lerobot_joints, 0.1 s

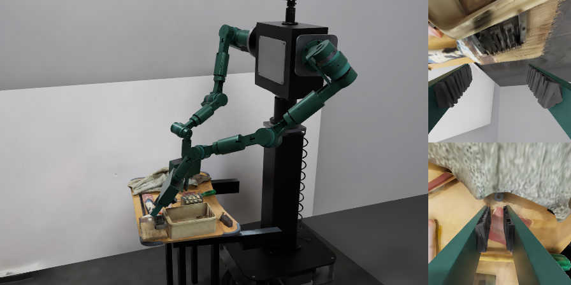R joints -69 105 93 -47 -24 69 101, 383 -175 28, 4 -15 -99, -96 -27 0, 17. L joints 43 102 -50 -24 -8 37 147, 583 113 106, 50 -24 -83, 36 93 -6, 72. Camera 900 1677 966, -32 -88 -34, -94 34 0
{"right_j1.pos": -69.1, "right_j2.pos": 104.6, "right_j3.pos": 93.2, "right_j4.pos": -46.7, "right_j5.pos": -24.4, "right_j6.pos": 69.4, "right_j7.pos": 101.3, "right_grip.pos": 21, "left_j1.pos": 43.4, "left_j2.pos": 101.6, "left_j3.pos": -49.5, "left_j4.pos": -23.9, "left_j5.pos": -8.0, "left_j6.pos": 36.9, "left_j7.pos": 147.1, "left_grip.pos": 90}

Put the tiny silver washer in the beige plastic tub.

{"right_j1.pos": -68.8, "right_j2.pos": 104.5, "right_j3.pos": 92.9, "right_j4.pos": -45.7, "right_j5.pos": -24.8, "right_j6.pos": 69.3, "right_j7.pos": 101.3, "right_grip.pos": 20, "left_j1.pos": 43.4, "left_j2.pos": 101.3, "left_j3.pos": -50.0, "left_j4.pos": -24.6, "left_j5.pos": -8.8, "left_j6.pos": 36.8, "left_j7.pos": 147.8, "left_grip.pos": 90}
